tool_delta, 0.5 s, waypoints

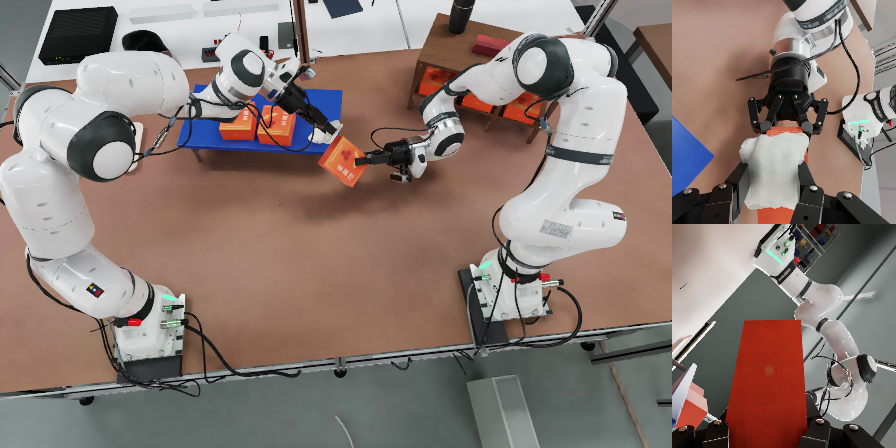R 36 960 672, -92 -20 -33, 37 -70 -61, 50. L -40 880 725, 72 65 -25, 39 -68 -62, 42. Camera 1136, -2 90 43, 100 2 0

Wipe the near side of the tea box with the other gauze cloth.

R501500500500500500461 L502505526499499500460
